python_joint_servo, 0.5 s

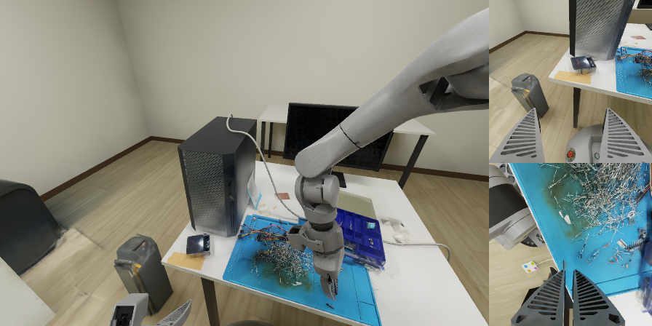R joints 44 -18 -147 -107 129 -56 -15, 186 -222 49, -18 -26 -95, 82 -57 0, 13. L joints 143 0 1 -158 1 35 1, 147 233 67, 76 2 -65, 2 -100 -1, 119. Base. Camera -115 24 641, 87 0 -50, 0 -100 0
right.servo_j([0.776, -0.317, -2.561, -1.860, 2.258, -0.972, -0.264])
right.gripper.move(0.013)
left.servo_j([2.495, -0.007, 0.017, -2.753, 0.018, 0.612, 0.021])
left.gripper.move(0.119)
base.move(0.000, 0.000, 0.000)

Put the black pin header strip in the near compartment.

right.servo_j([0.771, -0.311, -2.565, -1.868, 2.293, -0.950, -0.291])
base.move(0.000, 0.000, -0.001)
